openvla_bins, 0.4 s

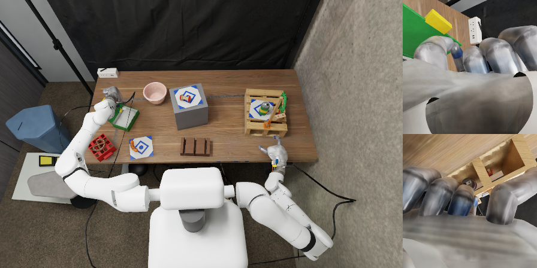R 382 58 1388, -47 -37 80, -86 39 -32, 95, tips -57 -118 216, -67 -232 217, -19 -163 137, 1 -167 131, 22 -172 125. L -544 -200 1418, -76 2 65, 35 -83 43, 0, tips -34 156 208, -37 179 212, -11 152 136, 10 155 132, 31 158 127. Camera 1350, -1 -46 -89

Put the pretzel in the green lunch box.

128 128 128 128 128 128 255 128 128 128 128 128 128 128 128 128 128 128 128 128 128 128 121 163 129 116 159 106 11 127 126 130 127 130 129 128 128 128 128 128 128 128 128 128
